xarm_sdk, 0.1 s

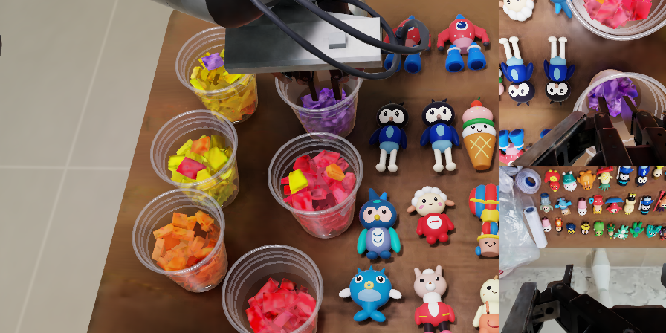R 346 -365 401, 48 -2 -88, 0 100 -2, 88. L 520 123 75, -1 -1 -100, -4 100 -1, 20. Camera 9 -16 754, 50 25 -83, 14 -97 -21
right.set_servo_cartesian([345.6, -365.2, 400.8, -178.8, 28.8, -179.4])
right.set_gripper_position(848)
left.set_servo_cartesian([519.7, 122.9, 75.3, -179.4, -0.4, -177.4])
left.set_gripper_position(195)

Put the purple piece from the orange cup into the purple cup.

left.set_servo_cartesian([528.0, 128.8, 72.3, -179.7, 0.2, -178.9])
left.set_gripper_position(273)
